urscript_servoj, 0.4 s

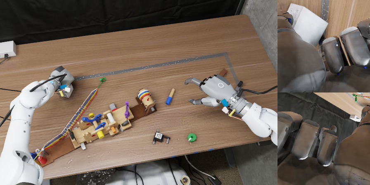R joints -90 -71 13 -115 -25 17 -16, 480 -210 225, 43 45 -78, -86 -7 -51, 57, tips -69 -129 234, -66 -198 235, -30 -145 134, -9 -147 131, 10 -153 122. L joints 3 41 53 -53 80 -36 -4, 701 321 45, 25 43 -87, 88 -48 1, 51, tips -66 138 225, -66 202 227, -30 153 127, -9 155 123, 10 161 115. Camera 47 80 1131, 46 -9 -88, -19 -98 0
servoj([-1.5706, -1.2420, 0.2249, -2.0042, -0.4310, 0.2965, -0.2854]) # right
rq_move(103) # right
set_thumb([-0.069, -0.129, 0.234]) # right
set_index([-0.066, -0.198, 0.235]) # right
set_middle([-0.030, -0.145, 0.134]) # right
set_ring([-0.009, -0.147, 0.131]) # right
set_little([0.010, -0.153, 0.122]) # right
servoj([0.0570, 0.7092, 0.9209, -0.9232, 1.3983, -0.6229, -0.0653]) # left
rq_move(118) # left
set_thumb([-0.066, 0.138, 0.225]) # left
set_index([-0.066, 0.202, 0.227]) # left
set_middle([-0.030, 0.153, 0.127]) # left
set_ring([-0.009, 0.155, 0.123]) # left
set_little([0.010, 0.161, 0.115]) # left

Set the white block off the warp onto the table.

rq_move(95) # right
set_index([-0.065, -0.198, 0.235]) # right
set_ring([-0.009, -0.147, 0.130]) # right
servoj([0.0566, 0.7025, 0.9271, -0.9076, 1.4066, -0.6158, -0.0520]) # left
rq_move(243) # left
